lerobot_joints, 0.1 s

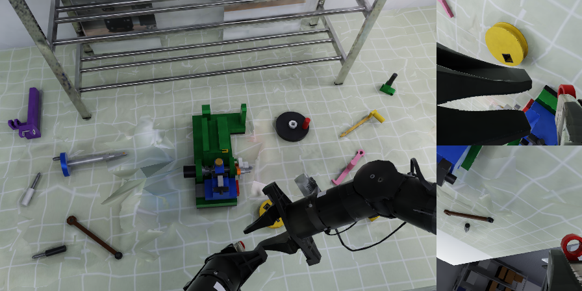R joints 27 92 -45 65 46 36, 216 -27 100, -7 73 -68, -83 -42 -37, 27. L joints -67 83 -38 65 23 34, 198 12 92, 53 -39 -75, -19 81 -55, 7. Camera 92 59 676, 47 -7 -88, -14 -99 0
{"right_j1.pos": 26.5, "right_j2.pos": 91.6, "right_j3.pos": -44.9, "right_j4.pos": 65.5, "right_j5.pos": 46.2, "right_j6.pos": 35.6, "right_grip.pos": 27, "left_j1.pos": -67.3, "left_j2.pos": 83.2, "left_j3.pos": -37.5, "left_j4.pos": 64.6, "left_j5.pos": 23.1, "left_j6.pos": 33.9, "left_grip.pos": 7}

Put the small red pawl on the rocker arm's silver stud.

{"right_j1.pos": 24.6, "right_j2.pos": 90.1, "right_j3.pos": -45.0, "right_j4.pos": 62.7, "right_j5.pos": 48.3, "right_j6.pos": 37.1, "right_grip.pos": 26, "left_j1.pos": -67.3, "left_j2.pos": 83.2, "left_j3.pos": -37.5, "left_j4.pos": 64.6, "left_j5.pos": 23.1, "left_j6.pos": 33.9, "left_grip.pos": 0}
